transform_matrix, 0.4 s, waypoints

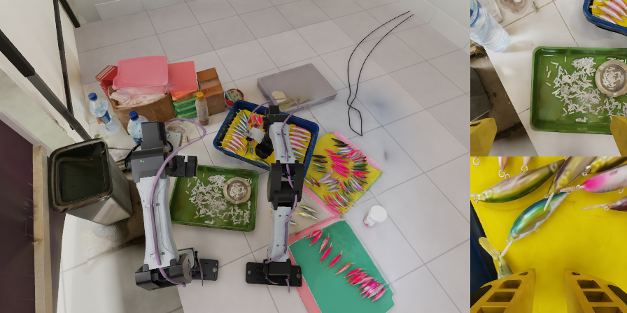R 469 -101 84, 9 13 -99, 86 -50 1, 24. L 267 199 308, 45 2 -89, 1 -100 -1, 94. Camera -84 -6 994, 50 2 -87, 6 -100 1
right matrix: 0.497 0.864 0.085 0.469 0.853 -0.504 0.135 -0.101 0.159 0.006 -0.987 0.084; gripper: 0.024
left matrix: 0.891 0.013 0.453 0.267 0.006 -1.000 0.018 0.199 0.453 -0.013 -0.891 0.308; gripper: 0.094

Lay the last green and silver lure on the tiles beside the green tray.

right matrix: 0.470 0.879 0.079 0.469 0.858 -0.476 0.194 -0.097 0.208 -0.023 -0.978 0.103; gripper: 0.023
left matrix: 0.891 0.013 0.454 0.267 0.006 -1.000 0.018 0.199 0.454 -0.014 -0.891 0.308
